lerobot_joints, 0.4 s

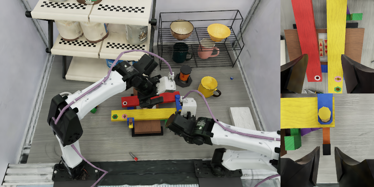R joints 62 60 36 -43 40 55, 171 -162 90, 70 -2 -71, -2 -100 2, 28. L joints -48 103 96 -55 18 40, 260 -25 182, 7 -54 -84, -100 0 -8, 64. Camera -193 21 953, 53 0 -85, -2 -100 -1
{"right_j1.pos": 61.6, "right_j2.pos": 60.5, "right_j3.pos": 35.8, "right_j4.pos": -42.8, "right_j5.pos": 39.7, "right_j6.pos": 54.7, "right_grip.pos": 27, "left_j1.pos": -48.0, "left_j2.pos": 102.7, "left_j3.pos": 96.2, "left_j4.pos": -55.2, "left_j5.pos": 17.7, "left_j6.pos": 39.5, "left_grip.pos": 62}

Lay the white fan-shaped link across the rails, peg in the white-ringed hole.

{"right_j1.pos": 60.4, "right_j2.pos": 59.0, "right_j3.pos": 42.1, "right_j4.pos": -49.4, "right_j5.pos": 38.8, "right_j6.pos": 53.3, "right_grip.pos": 28, "left_j1.pos": -37.5, "left_j2.pos": 101.2, "left_j3.pos": 119.3, "left_j4.pos": -77.0, "left_j5.pos": 21.3, "left_j6.pos": 43.2, "left_grip.pos": 63}
